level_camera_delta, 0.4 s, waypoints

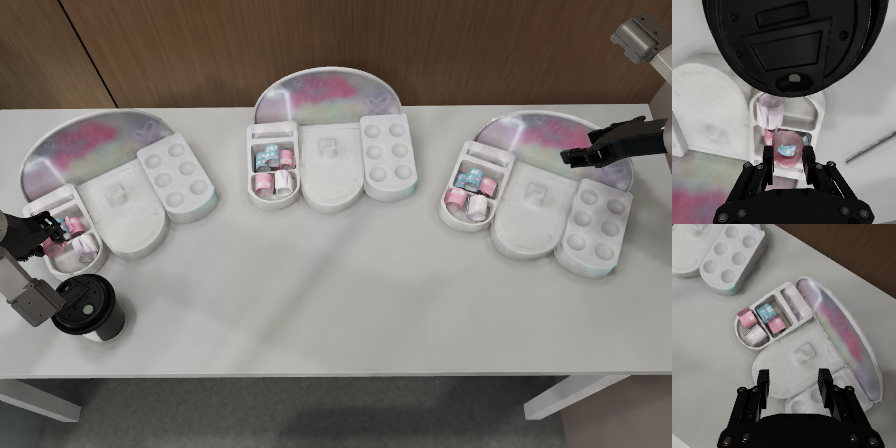R 319 604 429, -34 82 46, 81 1 58, 45. L -430 738 355, 3 95 31, -81 20 -55, 27. Camera 833, -1 89 46, 100 1 0

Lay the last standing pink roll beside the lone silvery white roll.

R500500500500500500501 L493508501500505504489
